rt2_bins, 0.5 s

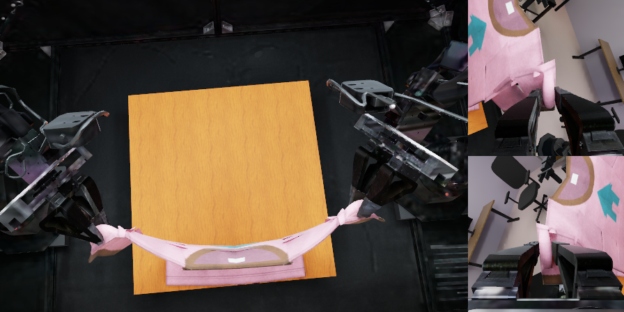R -111 -164 481, -70 58 -42, 65 27 -71, 12. L -115 177 479, -68 -61 -41, -65 25 72, 11. Camera -182 2 1051, 26 -2 -97, -8 -100 0

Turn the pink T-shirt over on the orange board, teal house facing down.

0 128 129 128 128 128 128 255 128 128 128 128 128 128 255
